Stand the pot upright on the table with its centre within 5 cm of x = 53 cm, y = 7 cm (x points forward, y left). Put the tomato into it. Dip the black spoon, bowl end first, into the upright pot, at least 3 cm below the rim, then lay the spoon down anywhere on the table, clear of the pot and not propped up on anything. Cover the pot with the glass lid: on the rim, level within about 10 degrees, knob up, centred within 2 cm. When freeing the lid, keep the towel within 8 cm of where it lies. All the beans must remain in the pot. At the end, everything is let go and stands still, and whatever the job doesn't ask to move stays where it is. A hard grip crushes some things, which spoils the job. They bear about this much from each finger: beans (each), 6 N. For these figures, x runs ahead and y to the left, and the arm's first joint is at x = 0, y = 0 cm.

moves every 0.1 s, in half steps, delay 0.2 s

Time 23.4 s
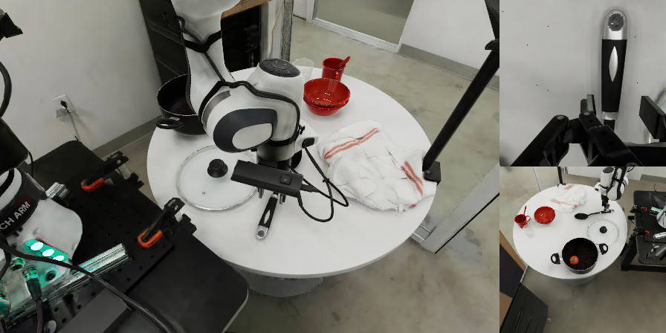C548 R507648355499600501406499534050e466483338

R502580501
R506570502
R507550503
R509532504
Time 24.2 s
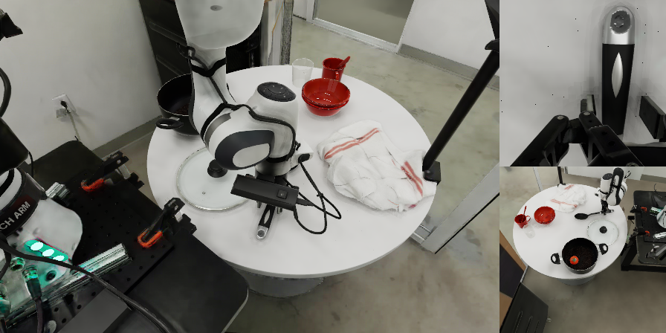C548 R506659355499600501406499534050e470492341

R503516499
R503512499
R503508499
hold
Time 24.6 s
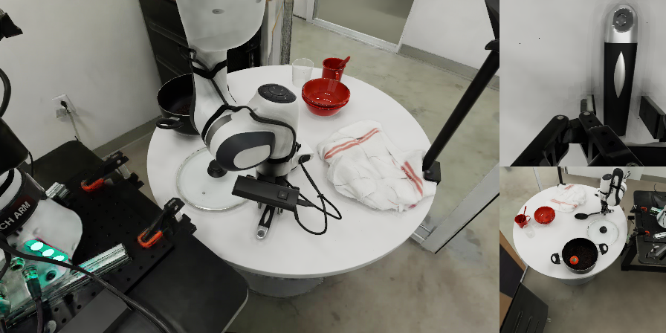C548 R506660355499600501406499534050e471493341

hold
hold
R500496500
R498496499
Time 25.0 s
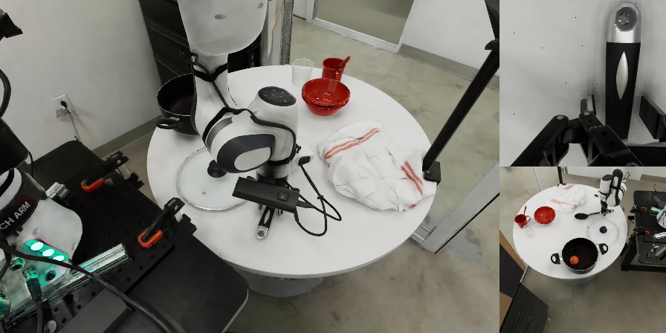C548 R507661355499600501406499534050e471494341

R499496497
R498496499
R498496499
R498496499
R498496499
R498496499500500500460
R498496499500500500460
R498496499500500500460
R498496499500500500464
R498496499500500500475
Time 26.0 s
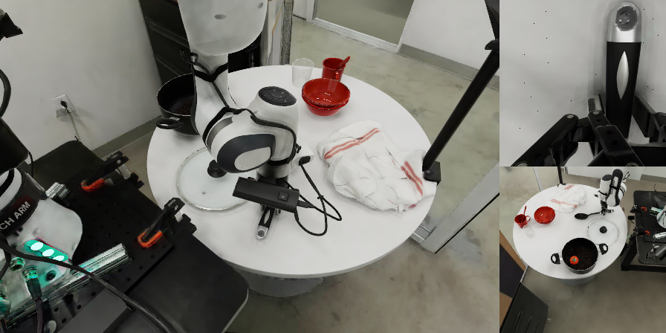C548 R507661355499600501406499534031e471494341

R498496499500500500475
R498496499500500500475
R498496499
R499496497
R498496499
hold
R497466501
R499434504
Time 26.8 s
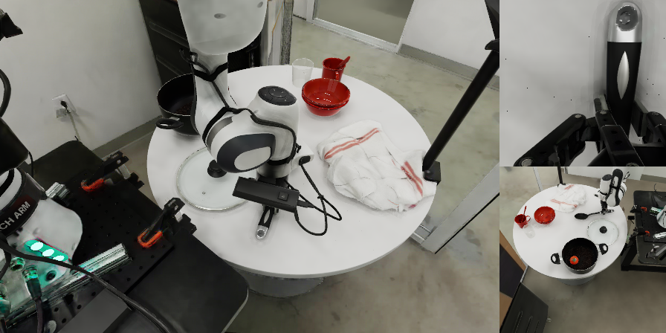C548 R507661355499600501406499534025e471493341

R494386526
R488348547
R479348565492480499490
R472364577486460497490
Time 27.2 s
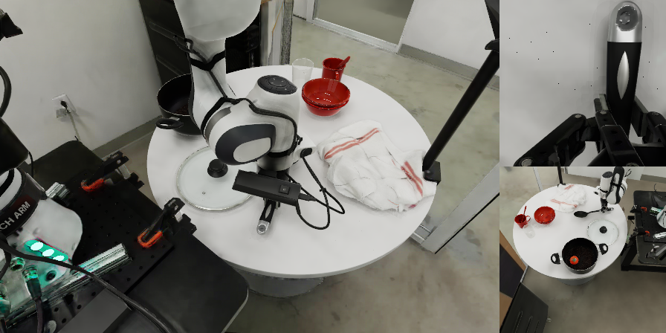C548 R508653356500600502406500534025e468487340

R467390584479436494490
R465414587473422492490
R469424604472414489490
R474426619470410488490
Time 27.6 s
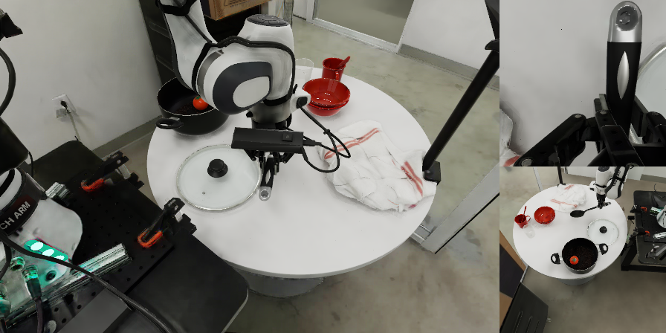C548 R505633369503600497401504514025e454472343

R479422634470408488490
R489418642471406486490
R497416647469404486490
R499418648469404486490
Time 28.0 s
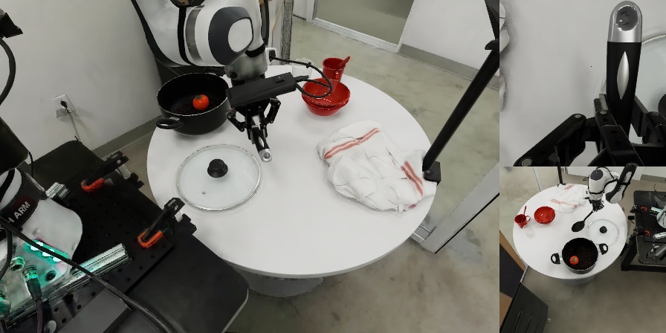C548 R498621389513598488407508463025e439467350

R502426636470404484490
R503434628470404484490
R501450612471410486490
R501460601471414486490
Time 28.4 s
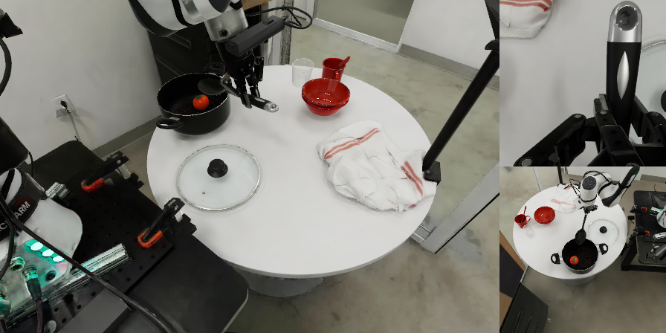C548 R496611407526596486432508427025e432465353

R501480595478442491490
R499498594485466494490
R503508574491482496490
R506516554493490497490
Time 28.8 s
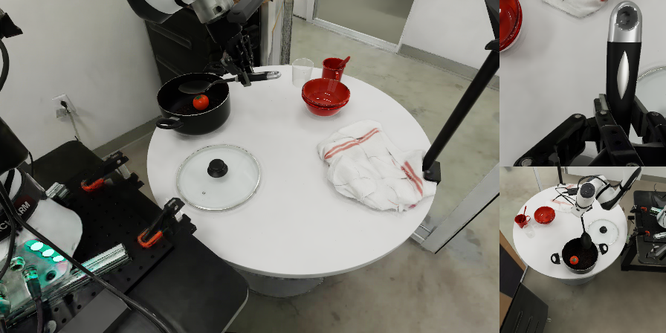C548 R494604420536593488463502407025e428465355

R508520533493494497490
R509518525494496498490
R508514523494496498490
R506512522494496498490
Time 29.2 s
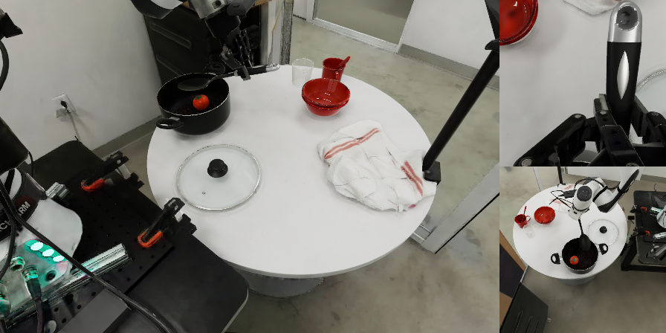C548 R493604425537592488467501406025e428467357

R505510521
R502508516
R502504512
R501502503
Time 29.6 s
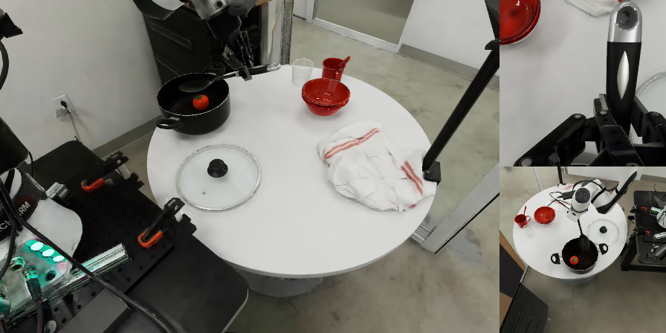C548 R494605427538592487469500405025e428468359

hold
R500498496
R498496495
R498496495
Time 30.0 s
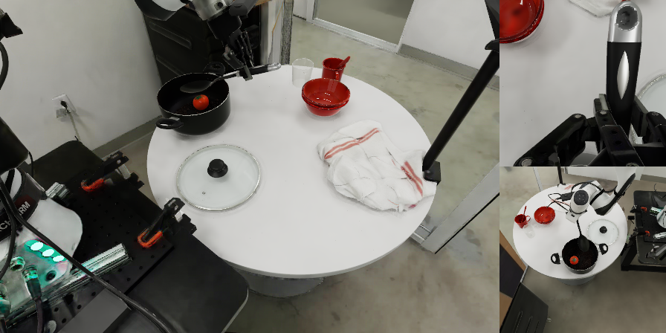C548 R494606429539591487469499405025e428469360

R498496495
R500496496
R500496496
R500496496
R500496496
R499496497
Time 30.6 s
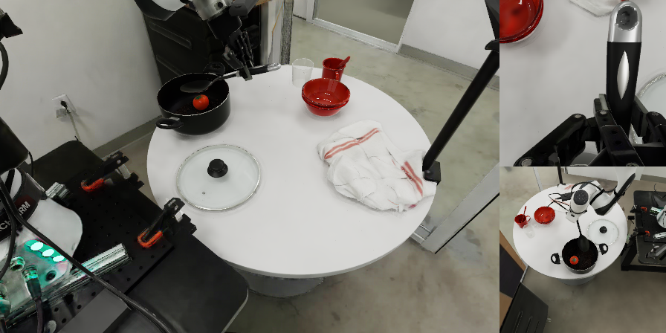C548 R494606429538591487469499405025e428469360

R499496497
R497496497
R497498497
R498500495
R498500495
R497502497
hold
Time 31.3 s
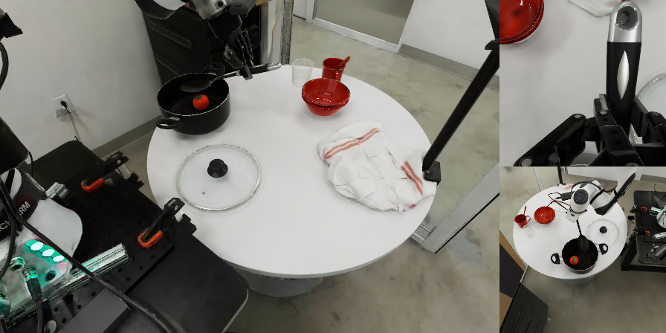C548 R495606429538591487469499405025e428469360

hold
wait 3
R483508506496500483490
R468518511489500463490
R450528519484500448490
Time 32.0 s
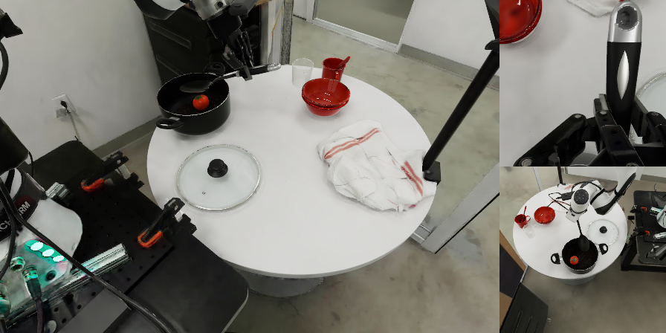C548 R494606428538591486469499405025e427469360

R438540527483500440490
R449542531485500447490
R470536533489498452490
R497526535495498464490
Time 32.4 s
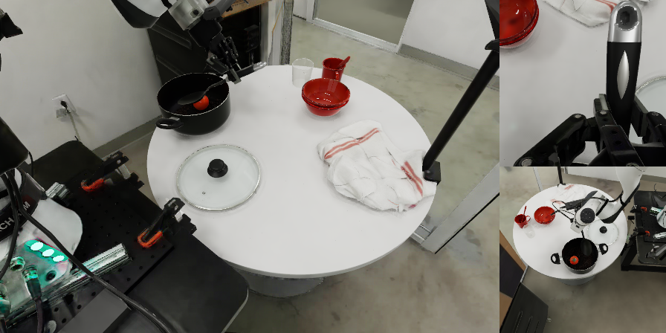C548 R483609428557579478468497405025e418472366

R515518534499498470490
R525510529501500477490
R526506527502500484490
R524504527501498486490
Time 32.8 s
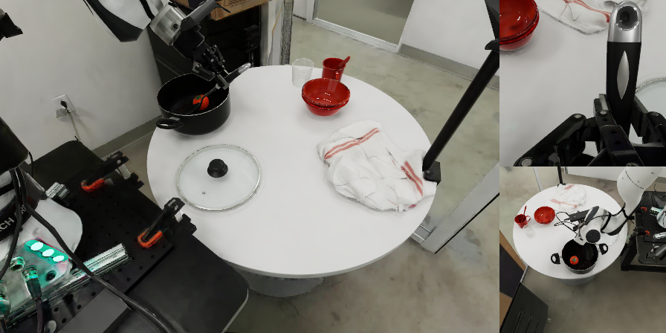C548 R479613429566571475468497405025e412477371

R520502525503498488490
R519504523503498488490
R517504522503498488490
R513506520502498490490
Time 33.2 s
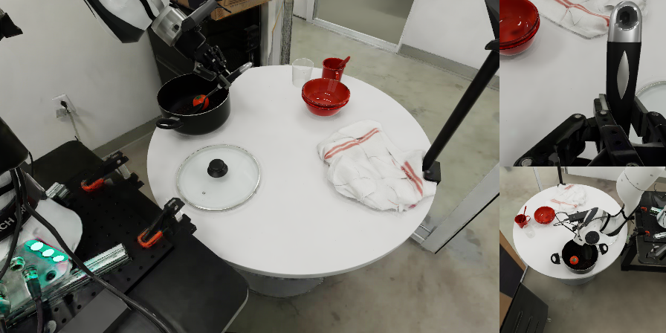C548 R480612430567570475468497405025e411478372

R507506514500498494490
R503504510
hold
hold
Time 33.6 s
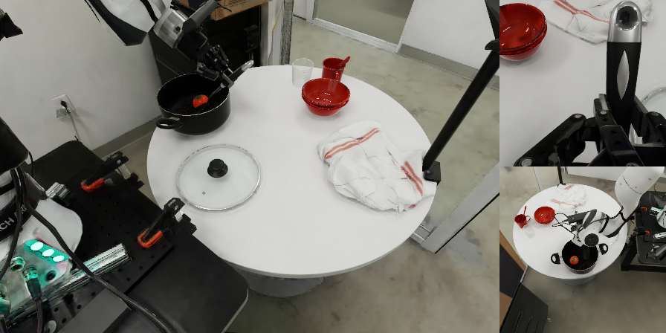C548 R482613432570568476469499405025e411480374

R501496496
R500496496
R498498495
R497498497
